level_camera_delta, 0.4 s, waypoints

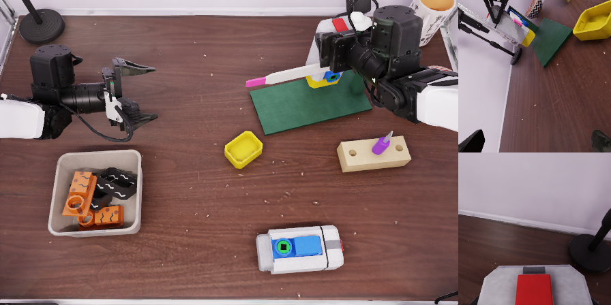R 217 553 522, -24 42 87, 97 1 26, 74. L -158 625 428, 93 26 27, -5 79 -61, 93. Camera 723, 0 90 43, 100 0 0

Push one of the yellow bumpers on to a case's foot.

R504501499500498500459 L500500500500500500501
